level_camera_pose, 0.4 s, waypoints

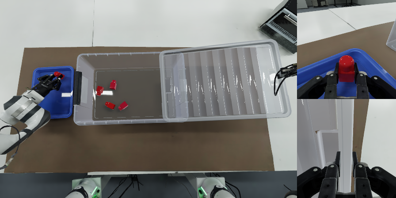R 638 620 217, 12 99 0, 99 -12 4, 21. L -552 830 291, 39 42 82, 90 0 -43, 32. Camera 879, 1 99 17, 100 -1 0
R659655304512599500599488504021 L362708323539542582590500457032

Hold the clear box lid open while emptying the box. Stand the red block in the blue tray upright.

R659655304512599500599488505000 L362713323539542582590500457000
